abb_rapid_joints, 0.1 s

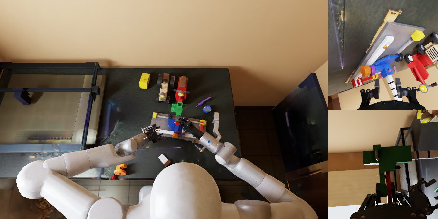R joints 10 52 -41 -121 135 1 1, 418 -14 253, 63 77 -1, -1 -1 -100, 18. L joints -77 59 109 -120 127 -26 -8, 410 83 108, 51 -52 -69, 85 39 35, 32. Camera 36 52 1191, 42 0 -91, 0 -100 0
T_ROB_R: MoveAbsJ [10.4,52.4,-41.5,-121.0,135.3,1.3,0.6], vmax, fine, tool0;
T_ROB_R: g_MoveTo 18.3;
T_ROB_L: MoveAbsJ [-77.2,58.9,108.9,-119.9,127.2,-25.9,-7.8], vmax, fine, tool0;
T_ROB_L: g_MoveTo 31.7;

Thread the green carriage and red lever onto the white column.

T_ROB_R: MoveAbsJ [9.9,52.2,-42.0,-119.8,134.7,2.2,1.9], vmax, fine, tool0;
T_ROB_R: g_MoveTo 0.0;
T_ROB_L: g_MoveTo 32.5;
